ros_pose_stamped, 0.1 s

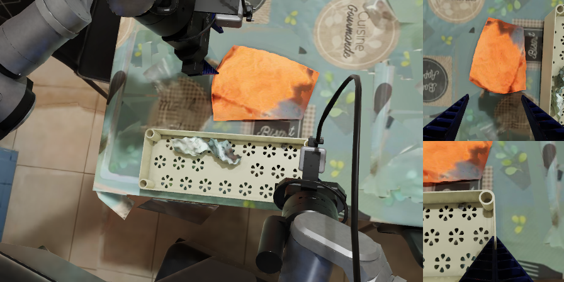R 315 -150 43, 53 15 -83, 27 -96 0, 2. L 467 96 159, 9 -33 -94, -96 -28 0, 84. Camera 220 -149 858, 11 26 -96, 37 -90 -20
right_pose: {position: {x: 0.3154, y: -0.1499, z: 0.0431}, orientation: {x: -0.948, y: -0.132, z: -0.286, w: 0.040}}
right_gripper: {position: 0.0024}
left_pose: {position: {x: 0.4672, y: 0.0959, z: 0.1587}, orientation: {x: 0.787, y: -0.591, z: 0.141, w: 0.107}}
left_gripper: {position: 0.0840}

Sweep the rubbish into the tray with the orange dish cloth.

right_pose: {position: {x: 0.3154, y: -0.1487, z: 0.0373}, orientation: {x: -0.950, y: -0.132, z: -0.281, w: 0.041}}
right_gripper: {position: 0.0000}
left_pose: {position: {x: 0.4671, y: 0.0961, z: 0.1587}, orientation: {x: 0.787, y: -0.591, z: 0.141, w: 0.107}}
left_gripper: {position: 0.0834}
